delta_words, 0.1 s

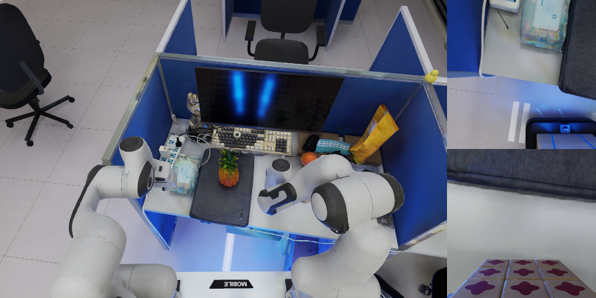R 199 1171 533, -2 100 -3, 1 3 100, 57. L -286 921 467, -2 100 -1, 100 2 -2, 78. Camera 1261, -1 82 57, 100 2 0

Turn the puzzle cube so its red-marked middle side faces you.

R right 16 up 4 near 18 tipaway 2 ccw 34 close 40 L open 1
